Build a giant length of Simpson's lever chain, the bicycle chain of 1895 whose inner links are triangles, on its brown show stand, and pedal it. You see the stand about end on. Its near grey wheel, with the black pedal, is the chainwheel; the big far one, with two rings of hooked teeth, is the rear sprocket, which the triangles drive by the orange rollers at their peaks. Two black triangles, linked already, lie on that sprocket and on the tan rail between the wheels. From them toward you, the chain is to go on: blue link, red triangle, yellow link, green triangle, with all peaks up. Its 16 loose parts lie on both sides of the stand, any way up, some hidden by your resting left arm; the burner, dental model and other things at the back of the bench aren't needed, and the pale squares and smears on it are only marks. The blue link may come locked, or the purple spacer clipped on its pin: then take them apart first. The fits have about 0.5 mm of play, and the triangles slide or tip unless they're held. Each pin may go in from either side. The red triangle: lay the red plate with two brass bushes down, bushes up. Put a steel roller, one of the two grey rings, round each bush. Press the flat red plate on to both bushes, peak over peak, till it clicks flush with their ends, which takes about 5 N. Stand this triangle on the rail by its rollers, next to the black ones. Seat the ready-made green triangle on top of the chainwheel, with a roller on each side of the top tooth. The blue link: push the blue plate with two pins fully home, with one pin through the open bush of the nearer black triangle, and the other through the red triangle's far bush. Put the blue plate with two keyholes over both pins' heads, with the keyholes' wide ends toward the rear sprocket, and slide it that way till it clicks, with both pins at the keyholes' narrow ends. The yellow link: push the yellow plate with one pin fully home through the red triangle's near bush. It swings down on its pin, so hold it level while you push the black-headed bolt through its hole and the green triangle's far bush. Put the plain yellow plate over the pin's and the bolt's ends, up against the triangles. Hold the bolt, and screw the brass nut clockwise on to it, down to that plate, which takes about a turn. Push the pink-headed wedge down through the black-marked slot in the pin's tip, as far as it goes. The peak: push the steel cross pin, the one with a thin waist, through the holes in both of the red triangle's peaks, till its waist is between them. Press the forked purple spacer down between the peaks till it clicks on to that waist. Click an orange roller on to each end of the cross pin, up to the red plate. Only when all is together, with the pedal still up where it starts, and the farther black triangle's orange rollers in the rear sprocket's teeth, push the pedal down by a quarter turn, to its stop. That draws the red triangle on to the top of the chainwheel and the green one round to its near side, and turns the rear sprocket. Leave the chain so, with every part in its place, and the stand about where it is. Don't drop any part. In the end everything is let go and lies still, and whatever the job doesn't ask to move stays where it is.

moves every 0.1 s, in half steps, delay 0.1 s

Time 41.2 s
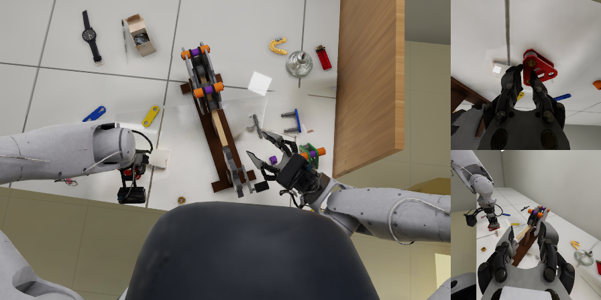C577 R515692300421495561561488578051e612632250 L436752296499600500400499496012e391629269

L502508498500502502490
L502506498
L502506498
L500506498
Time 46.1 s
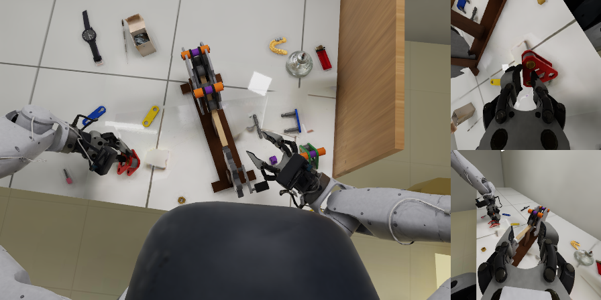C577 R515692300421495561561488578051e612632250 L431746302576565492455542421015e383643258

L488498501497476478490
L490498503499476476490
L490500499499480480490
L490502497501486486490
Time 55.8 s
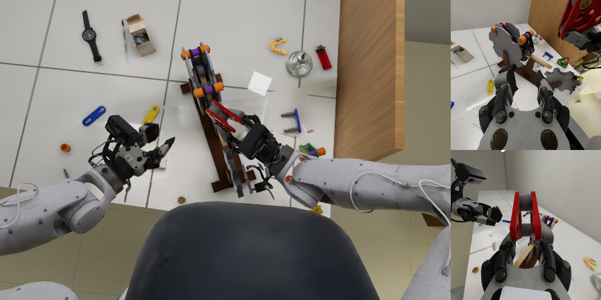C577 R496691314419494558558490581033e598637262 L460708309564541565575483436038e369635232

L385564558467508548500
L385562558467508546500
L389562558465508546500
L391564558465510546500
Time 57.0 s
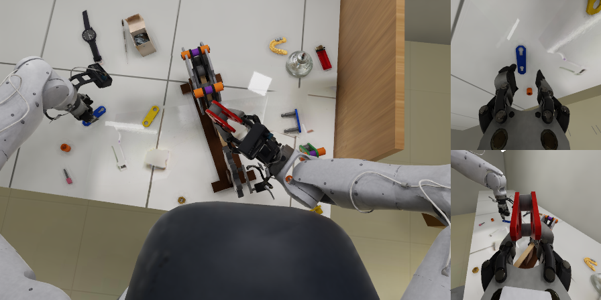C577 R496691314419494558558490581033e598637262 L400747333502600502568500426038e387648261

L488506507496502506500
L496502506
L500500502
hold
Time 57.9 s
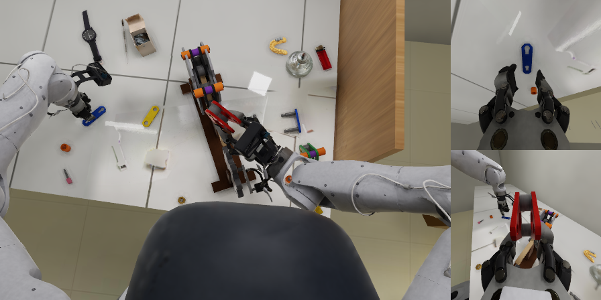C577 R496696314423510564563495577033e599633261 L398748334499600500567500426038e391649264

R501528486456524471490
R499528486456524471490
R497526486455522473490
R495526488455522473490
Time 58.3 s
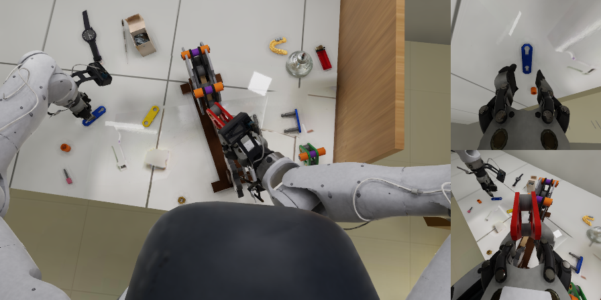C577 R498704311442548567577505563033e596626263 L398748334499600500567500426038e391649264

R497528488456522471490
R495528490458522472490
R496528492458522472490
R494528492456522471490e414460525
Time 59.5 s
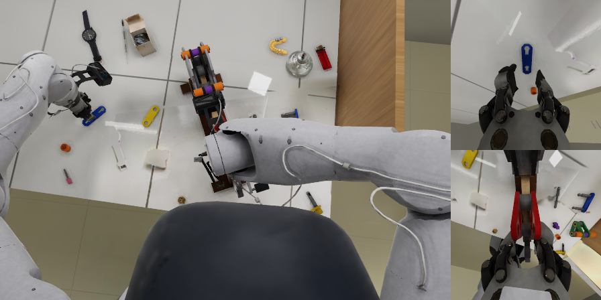C577 R499718306490595530595500531033e568613270 L398748334499600500567500426038e391649264

hold
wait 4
R500506500
R498510502502498500490
R498512502
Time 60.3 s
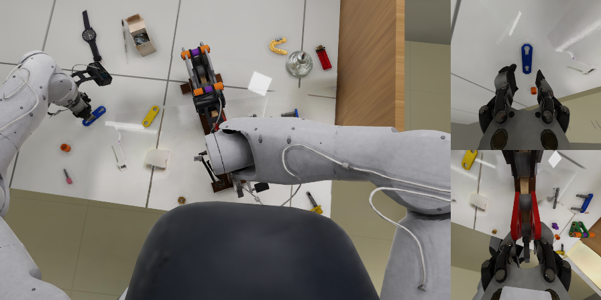C577 R499718307490595531595500531032e567613270 L398748334499600500567500426038e391649264

R500514498e476486499
R500512500e472480496
R502504502
hold
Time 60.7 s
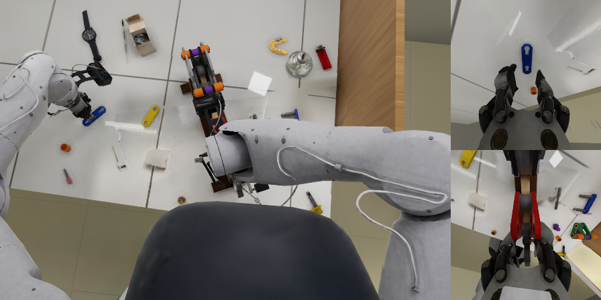C577 R499721306490595531595500531033e564611270 L398748334499600500567500426038e391649264

hold
hold
R502500502500500498514
R502500500500500498512
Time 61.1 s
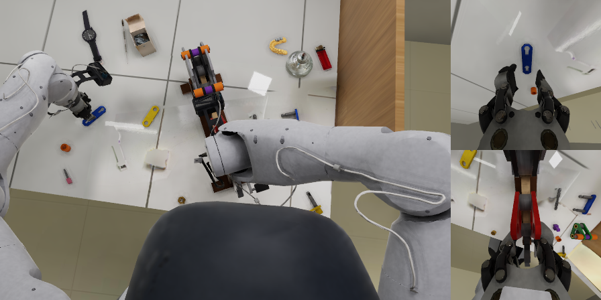C577 R499721307490595531595499532035e564611270 L398748334499600500567500426038e391649264

R500500500500500500509
hold
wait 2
R502488494
R503474488
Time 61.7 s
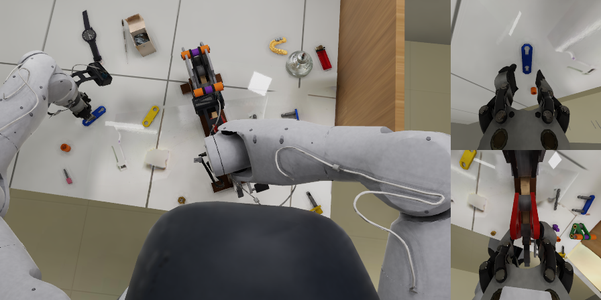C577 R499720306491595531595499532043e564610269 L398748334499600500567500426038e391649264

R505456488
R505448486e499444478
R505444486e495436474
R507444490
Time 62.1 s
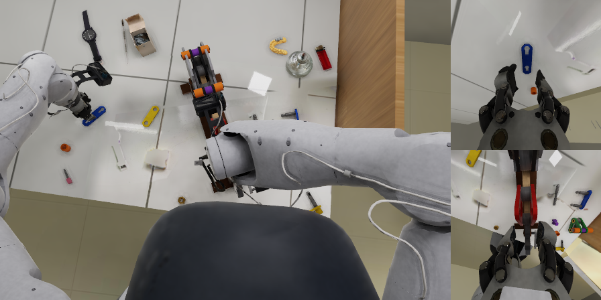C577 R500711303490595530595500531043e565603267 L398748334499600500567500426038e391649264

R505456490
R504464492
R502480496e491472485
R500492500e487480489
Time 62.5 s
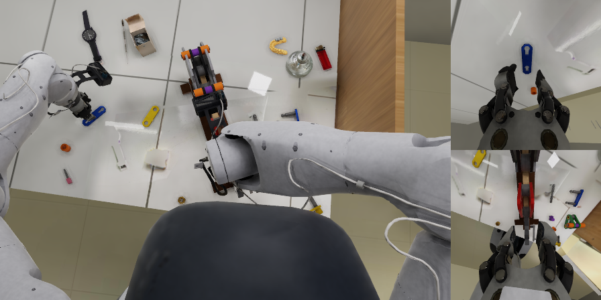C577 R500704301490595530595500531043e566596263 L398748334499600500567500426038e391649264

R502498502
hold
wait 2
R516512503496500498493
R530522506492500498493
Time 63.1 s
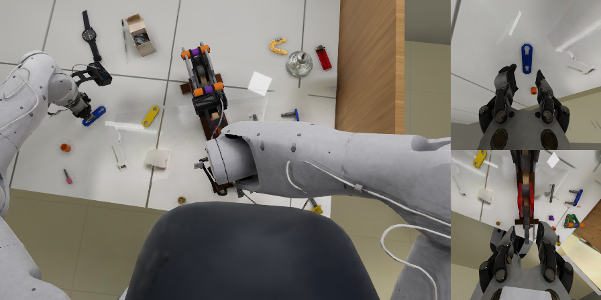C577 R501705301491595530595499532041e565595263 L398748334499600500567500426038e391649264

R565548516482502495495
R593568519472504492500
R615582524469506488500
R619586527467504488500
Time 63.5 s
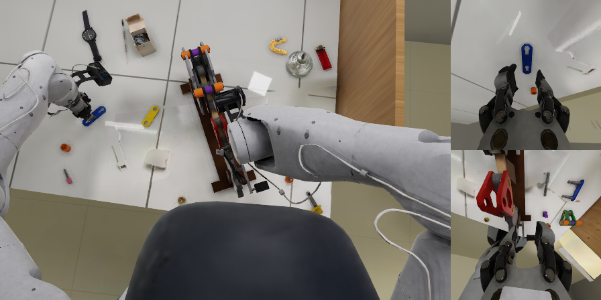C577 R517716304495599513595500532037e567600265 L398748334499600500567500426038e391649264

R621588525467504488500
R621588525467504488500
R617588523467504488500
R617588525469504488500
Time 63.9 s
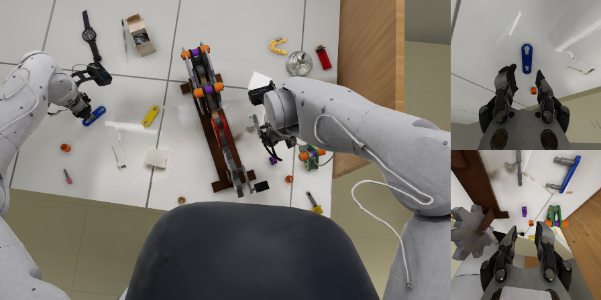C577 R540733309503599488595501530037e569614270 L398748334499600500567500426038e391649264

R597578519472504490500
R581568515476504491500
R552546509484502493500
R534532504492502496500
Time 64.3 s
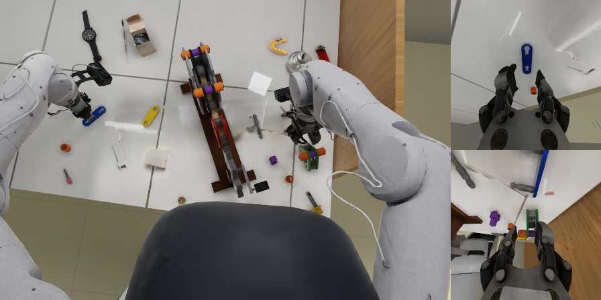C577 R557745312508596472596500528037e568630273 L398748334499600500567500426038e391649264

R514516501
R506508498
hold
hold
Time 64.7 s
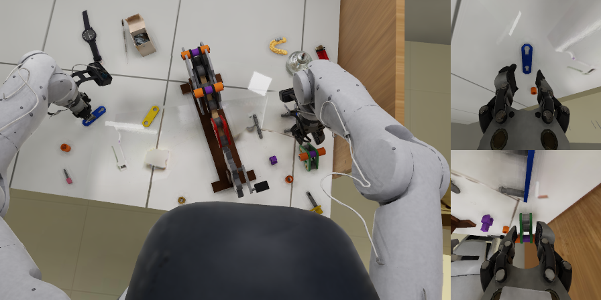C577 R558747312509595471596500528037e567635273 L398748334499600500567500426038e391649264

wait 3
R500512496
R502522492
R503530490
R502526492
R502522494
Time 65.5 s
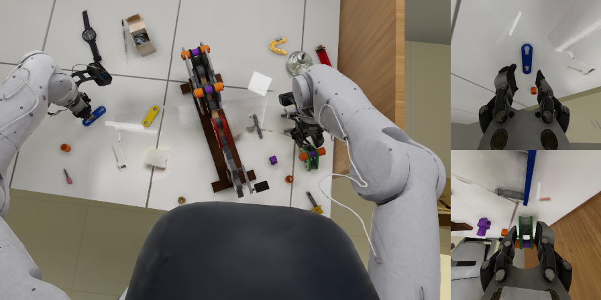C577 R559751311509595470596500528037e567638273 L398748334499600500567500426038e391649264

R500518494
R500516496
R500514496
R502510498498500500500
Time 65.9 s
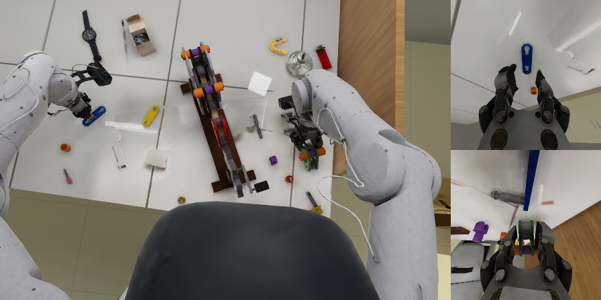C577 R559755310509595470596500528037e567641273 L398748334499600500567500426038e391649264

R502510496
R502512496
R500510498
R500504500
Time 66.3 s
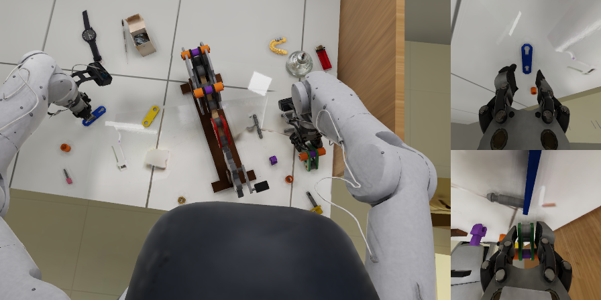C577 R559756309509595469596500528037e566642272 L398748334499600500567500426038e391649264

hold
R500500500502500500492
R500500502502500500492
R502498502500500500484
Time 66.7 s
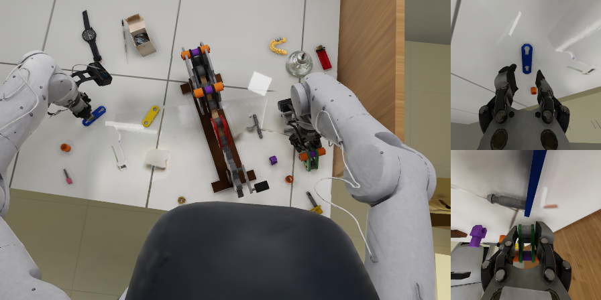C577 R559757309508595470596501528033e566643272 L398748334499600500567500426038e391649264

R502498502500500500484
R500500500500500500492
R500502500500500500492
R500500500500500500492
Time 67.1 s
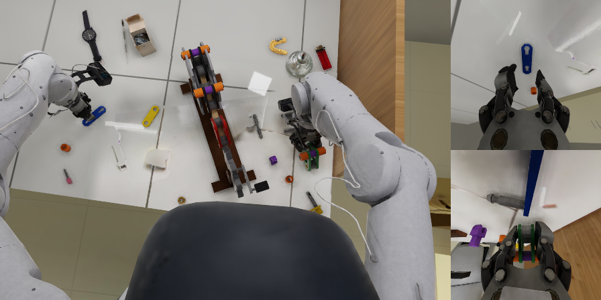C577 R559757309508595470596500528033e566642272 L398748334499600500567500426038e391649264

hold
hold
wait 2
R498482500
R496464500502500502490
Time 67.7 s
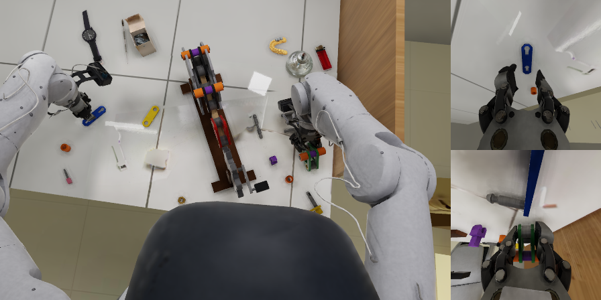C577 R559756308509595469596500528033e567640273 L398748334499600500567500426038e391649264

R482444499506498502490
R468434494508498502490
R437418484514498507490
R415408477518498509490
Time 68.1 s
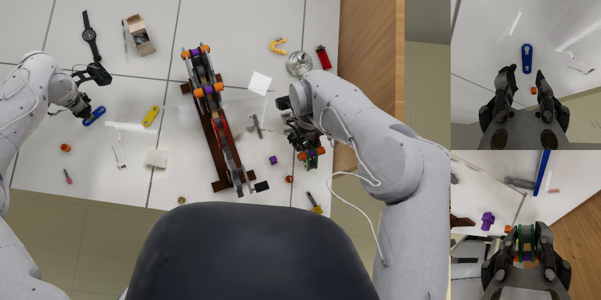C577 R553744307507597476596500529033e568626272 L398748334499600500567500426038e391649264

R399402470516496509490
R394404470514494509490
R388408470506496504490
R384412469
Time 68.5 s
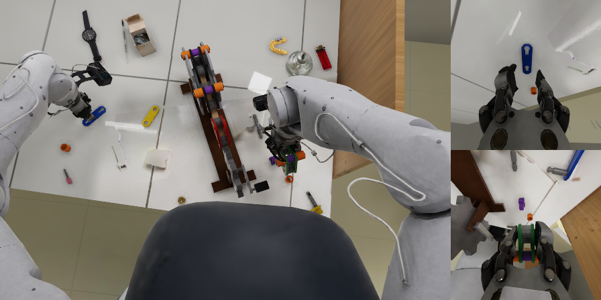C577 R533726301503599484595502530033e566609269 L398748334499600500567500426038e391649264

R383424471492498498490
R387434474484498493490
R403458485486498493490e434520506
R414478489488498495490e443534509
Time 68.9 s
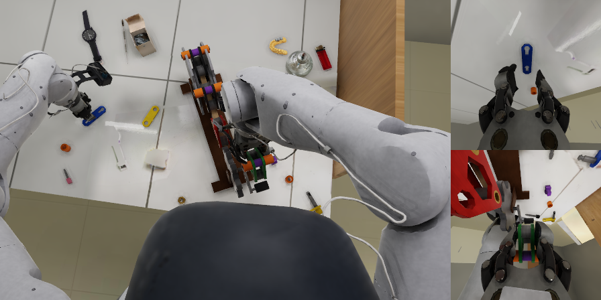C577 R512713296507597476595500530033e554606268 L398748334499600500567500426038e391649264

R441496489488500497490
R456502494492500498490
R478504497
R492504498
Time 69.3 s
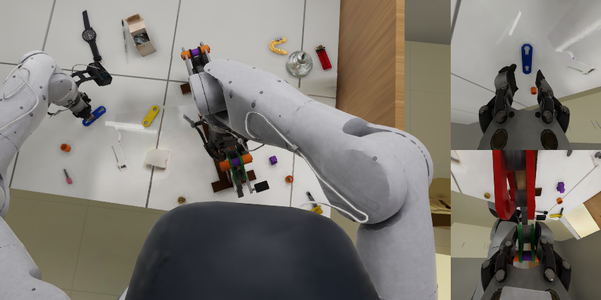C577 R503712295509595471595500530033e547610269 L398748334499600500567500426038e391649264

hold
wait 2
R498506498
R498510498
R500512500
